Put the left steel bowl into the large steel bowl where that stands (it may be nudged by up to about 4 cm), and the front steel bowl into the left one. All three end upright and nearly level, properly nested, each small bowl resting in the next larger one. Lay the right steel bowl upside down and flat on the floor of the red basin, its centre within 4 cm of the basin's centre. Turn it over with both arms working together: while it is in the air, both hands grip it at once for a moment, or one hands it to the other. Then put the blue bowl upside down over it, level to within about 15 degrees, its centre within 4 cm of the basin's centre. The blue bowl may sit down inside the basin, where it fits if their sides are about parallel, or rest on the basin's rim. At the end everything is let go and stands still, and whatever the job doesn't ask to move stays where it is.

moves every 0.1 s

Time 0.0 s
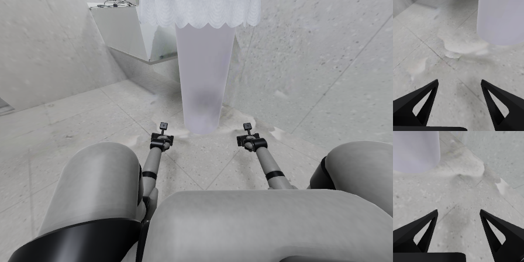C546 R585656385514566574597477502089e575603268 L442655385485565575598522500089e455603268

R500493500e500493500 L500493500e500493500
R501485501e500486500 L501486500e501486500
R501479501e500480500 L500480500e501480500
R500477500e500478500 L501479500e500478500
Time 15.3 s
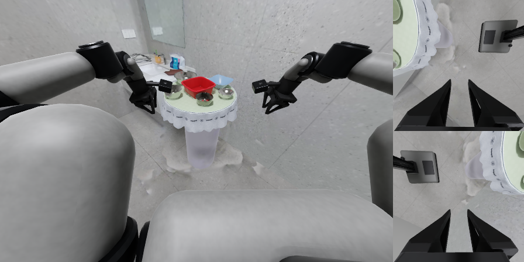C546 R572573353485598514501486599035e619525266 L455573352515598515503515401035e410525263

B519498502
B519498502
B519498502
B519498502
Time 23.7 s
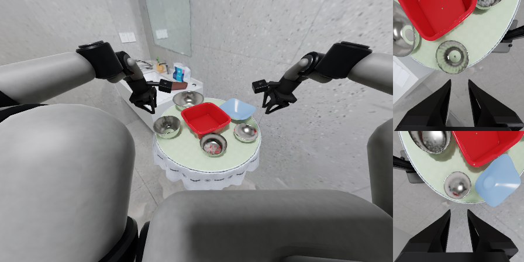C546 R572573353485598514501486599035e619525266 L455573352515598515503515401035e410525263

B519500502
B519500502
B519499502
B519499502
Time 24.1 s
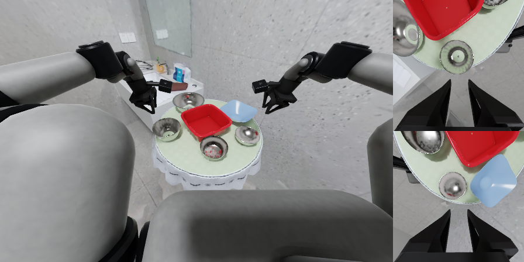C546 R572573353485598514501486599035e619525266 L455573352515598515503515401035e410525263

B519499502
B514500501
B509500500
hold
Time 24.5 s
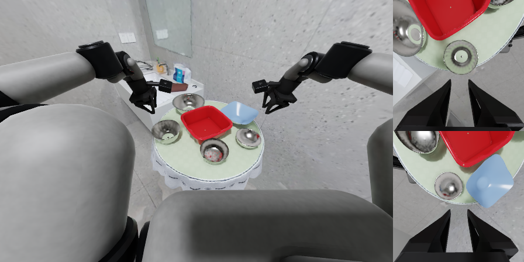C546 R572573353485598514501486599035e619525266 L455573352515598515503515401035e410525263

hold
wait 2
L499505496501504501500
L498510492502508502500
L493525484504515505500
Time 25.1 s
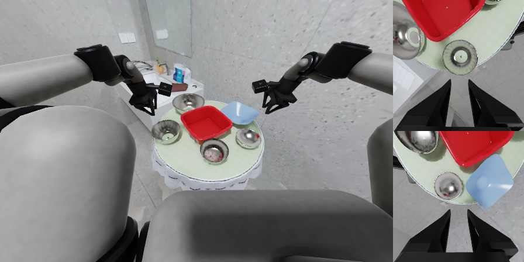C546 R572573353485598514501486599035e619525266 L455575350514598516493518402035e410522260

L491535478506522506500
L489541474505524507500
L488542473505524507500
L491531480504518506500
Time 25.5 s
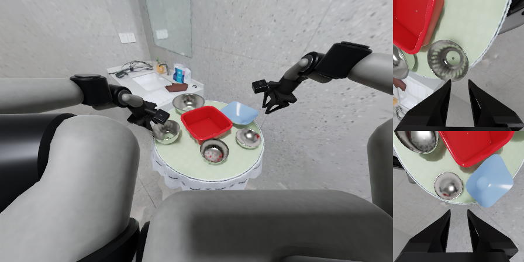C546 R572573353485598514501486599035e619525266 L453590341513597520460524411035e411513253

L493520485502511504500
L497508494502505502500
L499502498
hold
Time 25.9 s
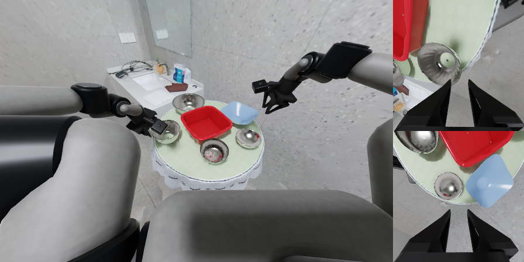C546 R572573353485598514501486599035e619525266 L452594339512597521453524415035e412511252

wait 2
L500503501
L500508501
L502518502
L503525504
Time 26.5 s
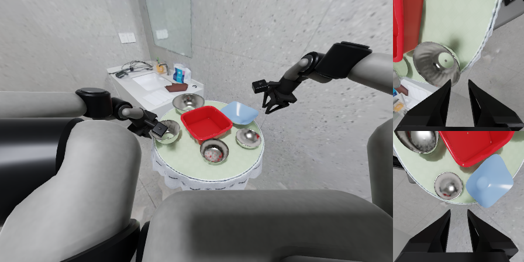C546 R572573353485598514501486599035e619525266 L452598339511597521452524415035e411514253

L505528504
L504526505
L503517505500500499495
L502511503500500499495
